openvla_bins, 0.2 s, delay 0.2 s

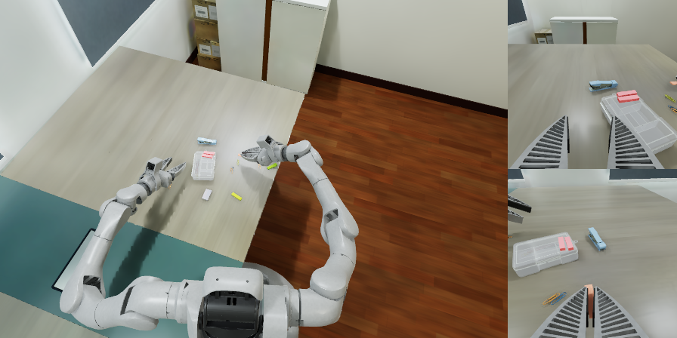R -46 -67 1441, -73 -1 68, 45 -75 48, 8. L -341 -29 1380, 31 -43 85, 93 32 -18, 61. Camera 1244, 2 -53 -85

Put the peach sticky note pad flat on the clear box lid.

86 130 120 128 128 128 9 128 128 128 128 128 128 129
